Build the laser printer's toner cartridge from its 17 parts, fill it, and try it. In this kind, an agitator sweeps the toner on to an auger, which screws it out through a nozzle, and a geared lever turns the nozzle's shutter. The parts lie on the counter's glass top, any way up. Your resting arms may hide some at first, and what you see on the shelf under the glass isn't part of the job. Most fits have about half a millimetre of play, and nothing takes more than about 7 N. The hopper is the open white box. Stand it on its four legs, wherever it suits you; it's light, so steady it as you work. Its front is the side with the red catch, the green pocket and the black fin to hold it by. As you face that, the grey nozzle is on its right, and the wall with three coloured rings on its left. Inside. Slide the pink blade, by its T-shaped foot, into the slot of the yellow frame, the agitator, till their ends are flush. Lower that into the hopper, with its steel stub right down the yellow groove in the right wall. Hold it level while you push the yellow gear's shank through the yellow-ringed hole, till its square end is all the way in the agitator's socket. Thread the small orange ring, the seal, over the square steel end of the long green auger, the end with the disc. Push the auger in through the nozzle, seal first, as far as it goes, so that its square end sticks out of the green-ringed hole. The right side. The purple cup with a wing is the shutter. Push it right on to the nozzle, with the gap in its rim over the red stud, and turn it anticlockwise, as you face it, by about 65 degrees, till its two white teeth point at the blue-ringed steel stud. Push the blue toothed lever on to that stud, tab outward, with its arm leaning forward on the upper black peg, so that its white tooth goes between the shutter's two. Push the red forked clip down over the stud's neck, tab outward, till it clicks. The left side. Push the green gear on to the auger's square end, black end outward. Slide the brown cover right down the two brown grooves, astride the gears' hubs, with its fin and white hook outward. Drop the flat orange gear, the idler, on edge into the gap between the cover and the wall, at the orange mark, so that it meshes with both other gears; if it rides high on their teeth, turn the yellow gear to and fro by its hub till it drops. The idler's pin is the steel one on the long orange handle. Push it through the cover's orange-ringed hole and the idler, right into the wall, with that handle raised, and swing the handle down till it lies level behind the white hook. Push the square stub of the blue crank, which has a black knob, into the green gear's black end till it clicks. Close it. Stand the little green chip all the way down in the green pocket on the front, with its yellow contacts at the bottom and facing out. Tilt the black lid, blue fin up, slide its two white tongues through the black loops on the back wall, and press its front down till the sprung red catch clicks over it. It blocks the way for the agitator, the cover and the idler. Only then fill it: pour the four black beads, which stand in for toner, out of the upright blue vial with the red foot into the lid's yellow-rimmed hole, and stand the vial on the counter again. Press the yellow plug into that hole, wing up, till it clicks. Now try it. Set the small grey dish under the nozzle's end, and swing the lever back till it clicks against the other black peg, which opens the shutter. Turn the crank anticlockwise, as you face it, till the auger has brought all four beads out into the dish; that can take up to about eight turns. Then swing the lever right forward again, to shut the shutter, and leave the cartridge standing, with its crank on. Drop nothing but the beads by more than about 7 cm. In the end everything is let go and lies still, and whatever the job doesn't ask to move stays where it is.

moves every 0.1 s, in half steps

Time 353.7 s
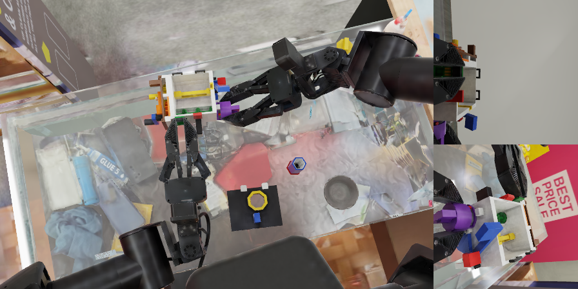C578 R502727318415548477488525596039e607640295 L480712310488500599599500512015e412698210

L502500500
L500502500e508510481
L500504500e509510475
L498508498
L498512498
L498514500
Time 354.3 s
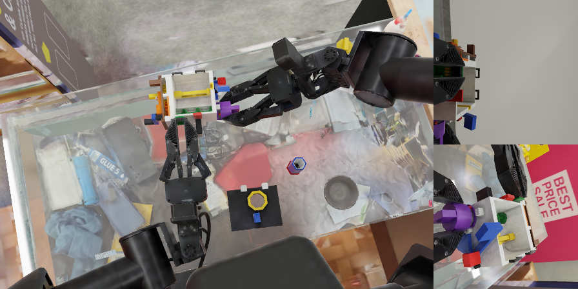C578 R502727318415548477488525596039e607640295 L481712310488499599599499512015e414700207

L500514500
L500514500e504504489
L500514498e504504489
L500514498
L500512498
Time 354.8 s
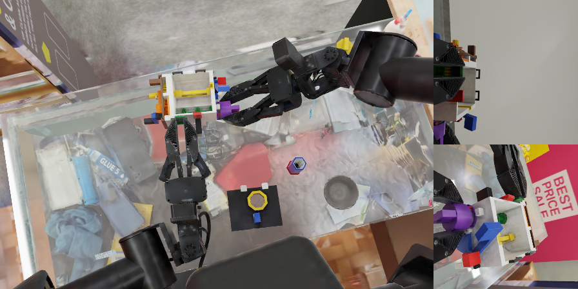C578 R502727318415548477488525596039e607640295 L480712310488498599599499512015e414700206

L500510498
L500510498
L500510498
L500510498
hold
hold
